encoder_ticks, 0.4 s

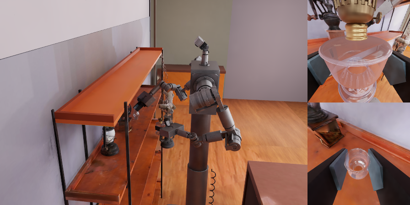R joints 134 -74 27 103 18 -63 -143, 493 -157 93, 64 46 -61, 59 -81 1, 30. L joints 114 99 101 91 -104 -30 -56, 275 72 60, 78 -61 -10, -62 -79 -1, 66. Camera 81 1767 860, 13 -93 -34, -99 -14 0
3575,1205,2354,3220,2254,1326,415,30,3351,3175,3196,3086,868,1702,1411,66

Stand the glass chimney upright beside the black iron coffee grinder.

3575,1205,2353,3220,2254,1326,415,50,3351,3175,3196,3086,868,1702,1411,52
